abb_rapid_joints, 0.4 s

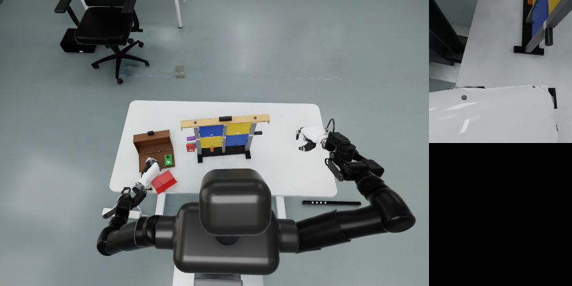R joints 160 -61 -88 102 -47 8 4, 400 -324 278, -3 50 -87, 98 18 7, 37, tips -54 109 197, -55 181 186, -64 128 153, -84 130 144, -104 131 134. L joints 6 33 -68 -65 -124 30 31, 400 401 24, 73 33 -60, 40 -92 -3, 17, tips 38 130 191, 45 178 196, 56 130 159, 76 134 150, 96 137 141. Camera -93 30 1190, 47 2 -88, 3 -100 -1
T_ROB_R: MoveAbsJ [160.2,-61.5,-88.5,102.4,-46.7,7.5,4.1], vmax, fine, tool0;
T_ROB_R: g_MoveTo 36.7;
T_ROB_R: Set_thumb [-53.7,108.9,196.7];
T_ROB_R: Set_index [-55.0,180.9,186.3];
T_ROB_R: Set_middle [-63.5,128.3,152.6];
T_ROB_R: Set_ring [-84.0,130.5,144.3];
T_ROB_R: Set_little [-103.5,130.9,133.9];
T_ROB_L: MoveAbsJ [6.3,33.4,-68.1,-65.4,-123.7,30.4,30.8], vmax, fine, tool0;
T_ROB_L: g_MoveTo 16.9;
T_ROB_L: Set_thumb [38.2,129.6,190.7];
T_ROB_L: Set_index [44.9,177.8,195.6];
T_ROB_L: Set_middle [55.6,130.4,159.0];
T_ROB_L: Set_ring [75.7,134.3,150.1];
T_ROB_L: Set_little [95.6,137.5,141.0];

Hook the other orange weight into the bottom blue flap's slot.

T_ROB_R: g_MoveTo 41.9;
T_ROB_R: Set_thumb [-53.7,109.0,196.7];
T_ROB_R: Set_index [-55.1,180.6,186.3];
T_ROB_L: MoveAbsJ [6.7,34.6,-67.8,-66.9,-124.8,30.1,29.9], vmax, fine, tool0;
T_ROB_L: g_MoveTo 0.0;
